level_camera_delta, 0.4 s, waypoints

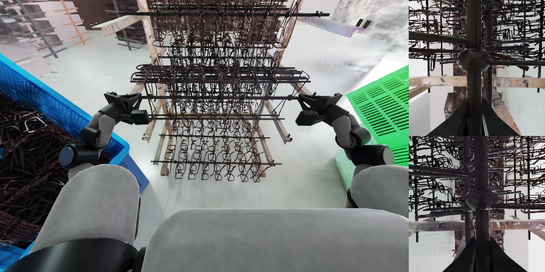R 342 263 447, -42 0 91, 0 -100 0, 9. L -230 263 449, 40 0 91, 0 100 0, 9. Base. Camera 974, 0 72 70, 100 0 0

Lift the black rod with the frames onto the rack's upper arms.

R500506531501501500495 L500505531500499500494 B500500499
